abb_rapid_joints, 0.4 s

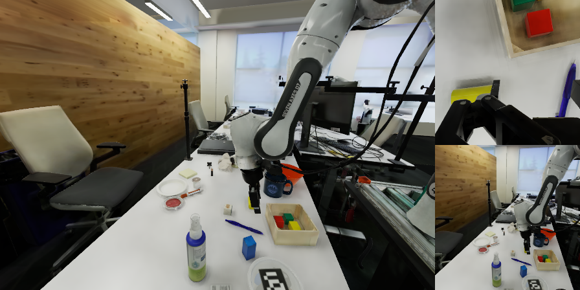R joints -15 36 6 -126 -10 148 -1, 461 -71 67, -25 0 -97, -2 100 0, 80. Camera 481 467 486, 24 -91 -33, -96 -26 1
MoveAbsJ [-15.0,35.6,6.1,-125.9,-9.9,147.6,-0.8], vmax, fine, tool0;
g_MoveTo 80.4;

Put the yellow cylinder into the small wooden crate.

MoveAbsJ [-24.4,29.0,7.1,-135.2,-9.6,162.8,-15.8], vmax, fine, tool0;
g_MoveTo 80.1;
